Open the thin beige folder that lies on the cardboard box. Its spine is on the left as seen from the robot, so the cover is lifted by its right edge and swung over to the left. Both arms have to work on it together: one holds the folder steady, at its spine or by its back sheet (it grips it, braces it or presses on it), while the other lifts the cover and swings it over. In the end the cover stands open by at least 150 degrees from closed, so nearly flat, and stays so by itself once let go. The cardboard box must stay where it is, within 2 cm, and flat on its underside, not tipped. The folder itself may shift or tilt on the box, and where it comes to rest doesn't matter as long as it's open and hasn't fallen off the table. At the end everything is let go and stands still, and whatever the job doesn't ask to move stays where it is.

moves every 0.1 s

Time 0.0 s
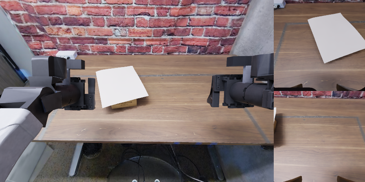C546 R570597330499565576600502500074 L449597331502566575600501497073

R489503510501501503500 L499504506500496497492
R478506520501502505500 L498507511501493495492
R470509529501504507500 L497511517501490492495
R477510525500504506500 L497513514500491494505
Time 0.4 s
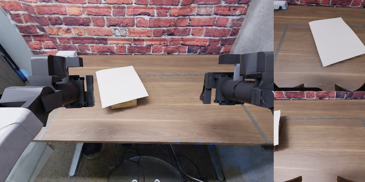C546 R563599335496564577600505501074 L449596334501563578600497502066

R480509526501506507500 L495518515498490493489
R478507527502506508500 L496521515498489493490
R472508533502507509500 L495524517498487492500
R477507526502505507500 L495523512497490494500
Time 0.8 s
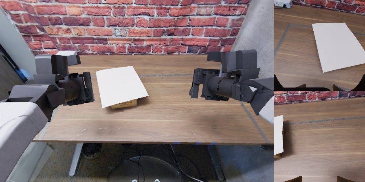C546 R557600341495563578599511497074 L448598338499561579599490509057

R477509526501505507500 L495524512498489493489
R477508528501506508500 L494524513498488492489
R472510534502506509500 L494527516498487491500
R477510526501505507500 L495525512497490493500
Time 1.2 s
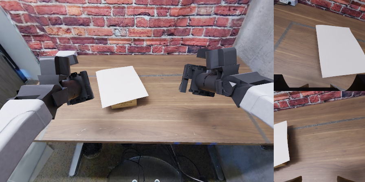C546 R547603350493561579598520494074 L447601343495561579597482519047

R476512524501505507500 L495526512497490493490
R475510527501506508500 L495525513498489493490
R470510533502506509500 L494527516499487492500
R476510525501504507500 L495526511498489494500
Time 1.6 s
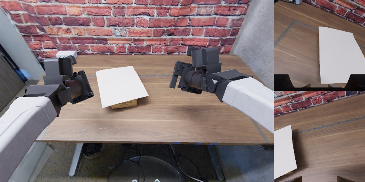C546 R539605358491560580596527491074 L446604348492560580593475527037

R477513524500504507500 L495527511498489493490
R476513526500505507500 L494526513498489492490
R470514533500505509500 L494529516499487491500
R476514524500504507500 L494528511497490493500
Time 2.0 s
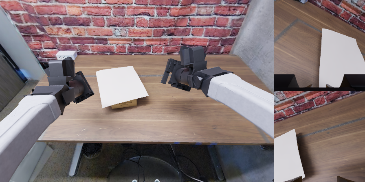C546 R532607365490558581594533489074 L445606352490559580589469534028

R475516523499504507500 L495528510498490493490
R475517524499505507500 L495527511499489493490
R470517532500505509500 L494530514499487492500
R476517523499504507500 L495529510498490493500
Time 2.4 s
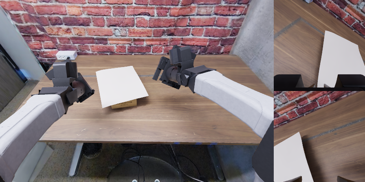C546 R523610374487556582590541486074 L444611356486558580582462542019

R476521521499504507500 L495531510498490493491
R475521523499504507500 L495531510499489493491
R471521528500504508500 L494532513499488492500
R467526529499504508500 L494537513499488492500
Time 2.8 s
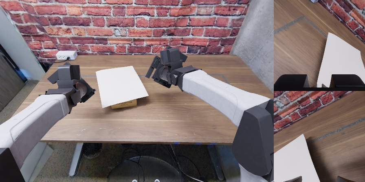C546 R516613380485555582587546485074 L443614360483557580576456547010

R467530527498504508500 L494540513499488491500
R477526520498504506500 L495534508499490493500
R481527516498504505500 L495534507499491495491
R485528514498504505500 L495534506499492496491
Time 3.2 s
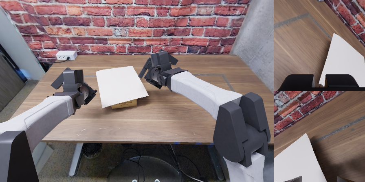C546 R507619387483554582583553482074 L442621364480557580568449553000

R487530512499503504500 L496538504499494497500
R489534507498502502500 L497542501497495498500
R493531503 L498537497496496498500
R495531500 L499532498497497499500
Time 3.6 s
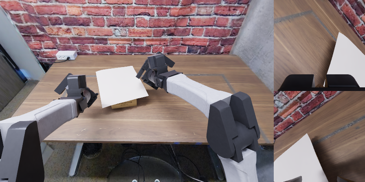C546 R504622390483552583581556482074 L442628366479557579565448555000

R497533499497501499500 L499528497498498500500
R498536498497501499500 L499529497497498500500
R499539497496501498500 L499531495496498500500
R499539496495501498500 L499530494495498500500
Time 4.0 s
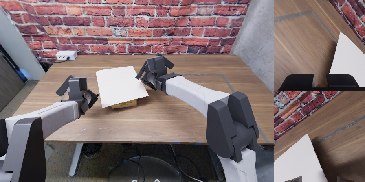C546 R503624390482551584580557483074 L441631366478556580565447555000

R498538496495501498500 L499529494496498500500
R498537496495501498500 L500528494496499500500
R499537495495501498500 L501529493495499500500
R499535495495501498500 L501527493495499500500
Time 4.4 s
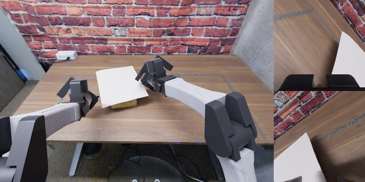C546 R503626390482551584580557483074 L441633367478555580565447555000

R500533495495501498500 L500524493495499500500
R500530495495501498500 L500522492495499500500
R500529495495500498500 L501522492495499500500
R501530495495500498500 L501522492495499500500
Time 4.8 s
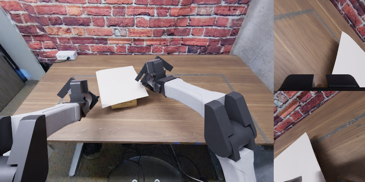C546 R503627390482550585580557483074 L441633367478555581565446554000

R501530495495500498500 L500522492495499500500
R501530494494500497500 L500523491494499500500
R501530494494500497500 L501523491494499500500
R500529495494500497500 L501523491494499500500
R500529494494500497500 L500523491494499500500
R501529495494500497500 L500523491494499500500
R501529495495500497500 L501523491494499500500
R501529495495500498500 L501523491494499500500
R500500500500500500500 L500500500500500500500
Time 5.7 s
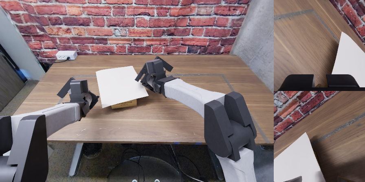C546 R503627390482550585580557483074 L441633367478555581565446554000

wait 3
R500507498498500499500 L500506498499500500500
R500512497 L500510496498500500500
R500513497 L500511496
R500517496497500498500 L500514494496499500500
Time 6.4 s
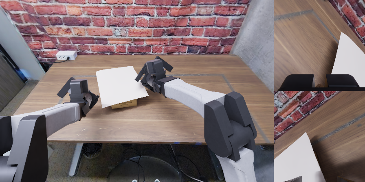C546 R503627390482550585580557483074 L441633367478554581565446554000

R500520495496500498500 L500517493495499500500
R500523495495500498500 L500519492495499500500
R500526494495500498500 L500521491494499500500
R500528493494500497500 L501524490494499500500
R500531493494500497500 L501526489493499500500
R500531493494500497500 L500526489493499500500
R501531493494500497500 L500525490493499500500
R501531493494500497500 L501524490493499500500
R501531493494500497500 L501524490493499500500
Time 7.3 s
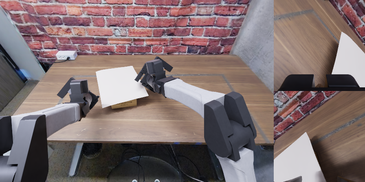C546 R502627390482550585580557483074 L441633367478554581564446554000

R501530494494500497500 L500524490493499500500
R501530494494500497500 L500524490493499500500
R501527494494500497500 L501524490493499500500
R501523495495501498500 L501524490493499500500
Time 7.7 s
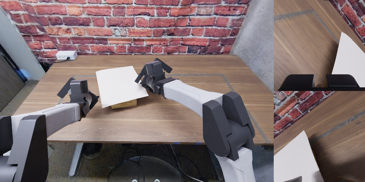C546 R502630390482551584580557482074 L441633367478554581564446554000

R501520495496501498500 L501524490493499500500
R501520495496501498500 L501524490493499500500
R501520495496500498500 L501524490493499500500
R501519495496500498500 L501522491494499500500
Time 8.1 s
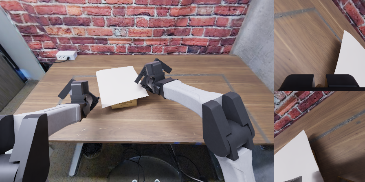C546 R502630390483552584581556482074 L441636366477557579564447556000

R502519496496500498500 L501516492496499500500
R502518496496500498500 L500507496
R502518496496500498500
R502518496496500498500
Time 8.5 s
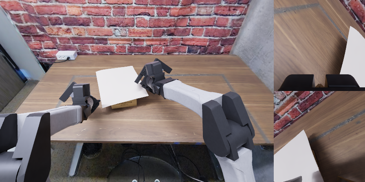C546 R502630390483552584581556482074 L441640365477559577564449558000

R502518496496500498500
R502518496496500498500
R502518496496500498500
R501515496496500499500
R501509497
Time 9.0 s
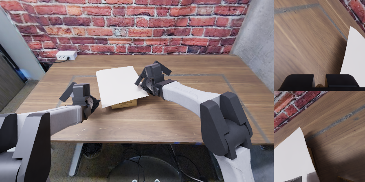C546 R503634389483554582581555480074 L441640365477559577564449558000

R501503498
hold
R500498499
R500498499
R500497499
R500497500
R500497500
R500497499
R500498499
R500498500
R495498498 L504498501
R491497497 L508498503
R490498496 L509498503
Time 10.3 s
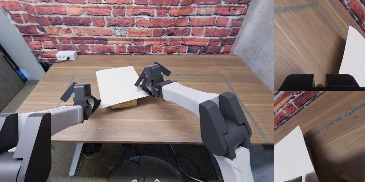C546 R502635388483555582582554480074 L443639365477559578564449558000

R489497496 L508497504
R490496498 L506497504
R492495499 L505496505
R493494500 L505496506
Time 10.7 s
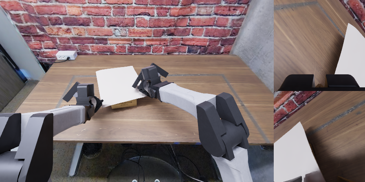C546 R499636387483556581582554480074 L445640365476559577564449558000

R492493500 L506495507
R489492499 L508495508
R489492499 L508495507
R489491500 L508495507
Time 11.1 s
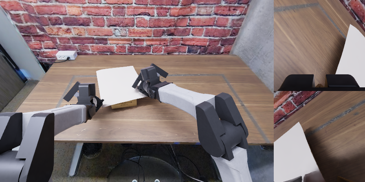C546 R500637387486556582582552478074 L445639365474559577563451560000

R489491500 L508495506500502498500
R489491500 L508495507500503498500
R489490500501499503500 L508495507500503498500
R489490500501499503500 L508496507501503498500
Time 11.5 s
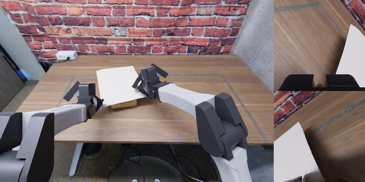C546 R500637387486556582583552478074 L445639365474559576563451560000

R489490500501499503500 L508496506501503498500
R489490499501499503500 L508495506501503498500
R489490499501499503500 L508495506501503498500
R489491500501498502500 L508496506501503498500
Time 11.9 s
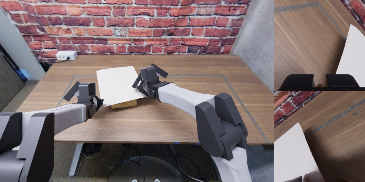C546 R500637387487556582582552477074 L445639365473559576563451560000

R489491500501498502500 L508496506501503498500
R489491500501498503500 L508495506501503498500
R489491499502498503500 L508496506501503498500
R489491499502498503500 L508495506501503498500
R489488499503498503500 L508494506501503498500
R489485499504498503500 L508492506501503498500
R489482498505497503500 L508491506501503498500
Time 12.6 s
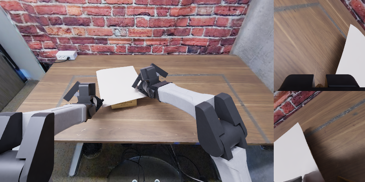C546 R500637387487556582582552477074 L445640365473560576563451560000

R489480498506497504500 L508489507501503498500
R489478498507497504500 L508488507502503498500
R489476498507496504500 L508488507502503498500
R489475497506496503500 L508489506502503498500
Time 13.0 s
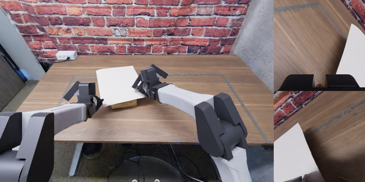C546 R500637387487555583582552478074 L445639365473560576563452561000

R489475497505496503500 L509489506502503498500
R489475497505496503500 L509489506502503498500
R490475497505497503500 L508489506502503498500
R490475497505497504500 L508489506502503498500
R489475497505497504500 L508489507502503498500
R490476497505497504500 L508489507502503498500
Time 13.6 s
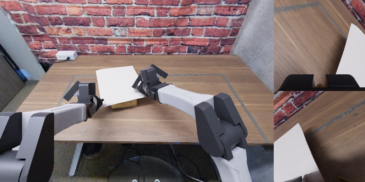C546 R500637387487554583582552479074 L445639365473560575563452561000

R490475497505497503500 L508488507502503498500
R490475497505497503500 L509489507502503498500
R490475497504497503500 L508489507502503498500
R490476496504497503500 L508489507503503498500
R490475496504497503500 L509489507503503498500
R490476496504497503500 L509489507503503498500
R500500500500500500500 L500500500500500500500
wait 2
R499499499
R496496499 L503499502501501499500
R494494499500498502500 L505497503501502499500
R494493499 L505497503
R493491498 L507496504502503498500
R492488498499498502500 L508495505502503498500
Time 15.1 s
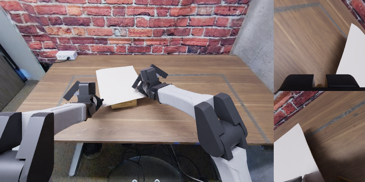C546 R500637387487554583582552478074 L445639365473560575563452561000

R491487498499498502500 L508494506502503498500
R490487498499497503500 L509494506503503498500
R489487498500497503500 L509493507503504497500
R489489498500497504500 L509493507503504497500
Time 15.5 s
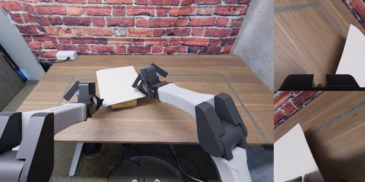C546 R500636387487555582583552478074 L445639365473560575563452561000

R489489499501497504500 L509493507503504497500
R489488499501497504500 L509494507503504497500
R489488499501497504500 L509493507503504497500
R489488499501497504500 L509494507503504498500
R489488500501497504500 L509493507503504498500
R489488500501497504500 L509493507503503498500
R489487500502497504500 L509493507503503498500
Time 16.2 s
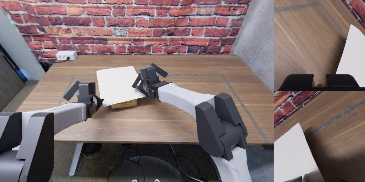C546 R500637387488556582583551477074 L445639365473560575563452561000

R489487500502497504500 L509493507503503498500
R489488500502497504500 L509494507503503498500
R489488500502497504500 L508493507503503498500
R489488500502497504500 L508494507503503498500
R489488500502497504500 L508494506503503498500
R488485500501497504500 L509492506502503498500
R488482500501497504500 L509491506502503497500
R489480500501498504500 L509490506501503497500
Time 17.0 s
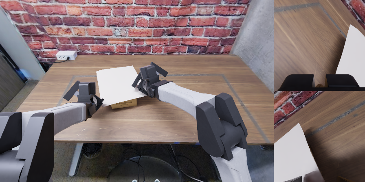C546 R500635387488556582583551477074 L445639365473560575563452561000

R489480499500498504500 L509488506501503497500
R489484498500498503500 L509488506501503497500
R489485497500498503500 L509489506501503497500
R489488497500498503500 L509490505501503497500
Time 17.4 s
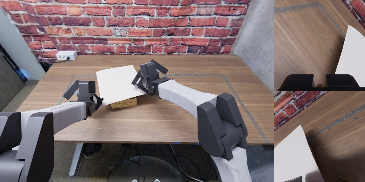C546 R499632388488556582583551477074 L445638365473561575563453561000

R490491497500498503500 L509490505502503497500
R489491497500498503500 L509491505502503497500
R489492497500498504500 L509491505502503497500
R489492497500498504500 L509491505502503497500
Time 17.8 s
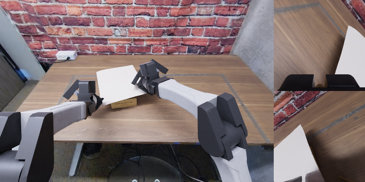C546 R500632388488556582583551477074 L445638365473561575563453561000

R489492497500498504500 L510491505502503497500
R489492497501498503500 L510491505502503497500
R489492497501497503500 L509491505502503497500
R489492497501497503500 L509491505502503497500
R489492497501498503500 L509491505502503497500
R489492497501497503500 L509491505502503497500
R489492497501497503500 L509491505502503497500
R489492497501497503500 L509492505502503497500
R489492497501497503500 L509493504502503497500
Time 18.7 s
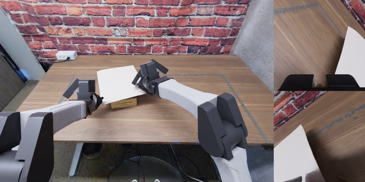C546 R500632388488557582583551477074 L445637366473561575563452561000

R488492497501497503500 L509495503502503497500
R488492497501497503500 L509496502501503497500
R489492497501497503500 L508496502501503497500
R489492497501497503500 L508496502501503498500
R489492497501497503500 L508497502501503497500
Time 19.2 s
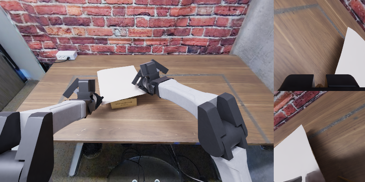C546 R500632388488557582583551477074 L445637366473560575563452561000

R489493497501497503500 L508497501501503497500
R489492497501497503500 L509497501501503498500
R489492497501498503500 L509497501501503498500
R489492497501498503500 L508497502501503497500
R489493497501498503500 L509497502501503497500
R489493497501497503500 L509497501501503498500
R489488497501498503500 L508497501501503498500
R488483497500498503500 L508497502501503498500
R488478497500498503500 L508497502502503498500
R487474497501498503500 L509497502502503498500
R488482495500498503500 L509497502502503498500
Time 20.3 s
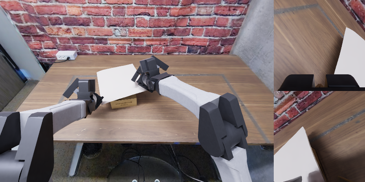C546 R499627389488555582582552477074 L445637366473560575563452561000

R489487493499498502500 L509498501502503498500
R489489492498498502500 L508497502502503498500
R489486492498498502500 L508497502502503498500
R489485493499498502500 L509498502502503498500
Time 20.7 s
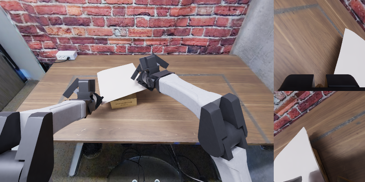C546 R499624389487555582582552477074 L445637366473560575563452561000

R489487493499498502500 L509498501502503498500
R490490493498498502500 L508498501502503498500
R491492492498498502500 L508498502502503498500
R491493493498498502500 L508498502502503498500
